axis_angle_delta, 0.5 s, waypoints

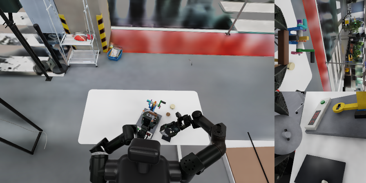R 334 -195 98, -20 65 -73, -30 -75 -58, 84. L 447 -101 267, 85 -40 -34, -43 -90 0, 74. Camera -109 45 1399, 56 -1 -83, 2 -100 2

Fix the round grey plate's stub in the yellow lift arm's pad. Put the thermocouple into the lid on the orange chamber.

right position: 0.0 0.0 0.0; rotation: -0.23 -0.93 -0.28 0.1; gripper: 4.2
left position: 0.1 0.0 -1.2; rotation: 0.54 0.83 0.10 1.1; gripper: 3.3
